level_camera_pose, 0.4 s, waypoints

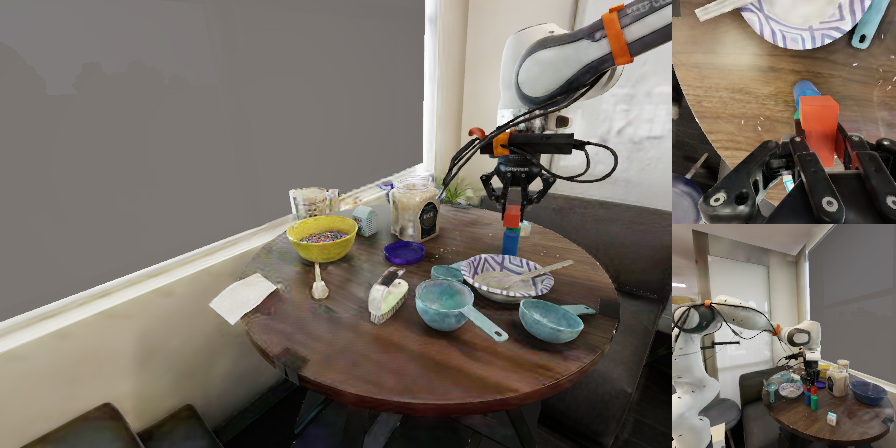R 351 279 655, 1 100 -3, -84 2 54, 29. Camera 374, -3 38 93, 100 9 0
R588570414501600497416502554029

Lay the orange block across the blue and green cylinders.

R588572414500600499416500554000
